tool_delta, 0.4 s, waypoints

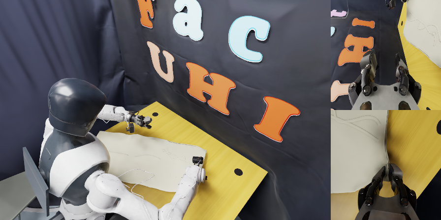R 226 1188 718, 28 85 44, 95 -19 -24, 9. L -116 995 1028, 92 7 -38, -7 100 3, 48. Camera 1264, 0 64 77, 100 1 0

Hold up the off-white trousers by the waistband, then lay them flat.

R537484452487501492491 L502521541500502500501
